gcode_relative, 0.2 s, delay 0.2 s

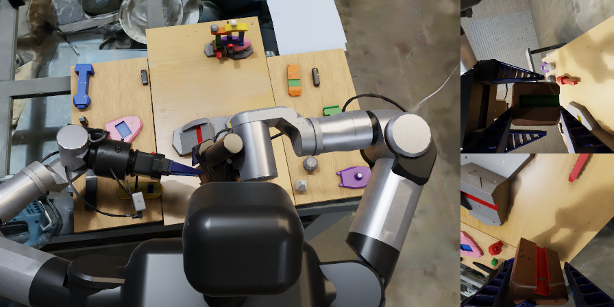R 270 48 109, 12 31 -94, -84 -47 -27, 66. L 274 60 115, -19 -96 -20, 21 16 -96, 60. Camera -9 -1 1063, 33 -2 -94, -2 -100 1

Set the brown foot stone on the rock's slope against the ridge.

T1 G91 G1 X-2.9 Y-8.2 Z26.3 A0.0 B0.0 C0.0 S68.6
T2 G91 G1 X0.0 Y0.0 Z0.0 A0.0 B0.0 C0.0 S52.0
